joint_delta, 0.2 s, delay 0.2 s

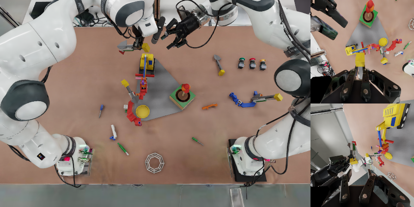R joints 13 23 14 -91 64 98 3, 478 -30 404, -46 81 -37, -22 -51 -83, 56. L joints -42 15 -6 -83 10 97 59, 469 102 395, 7 10 -99, -95 30 -4, 15. Camera -83 20 1058, 34 0 -94, 0 -100 0

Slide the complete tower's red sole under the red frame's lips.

R500500500499500500500501 L470520455575457514562485
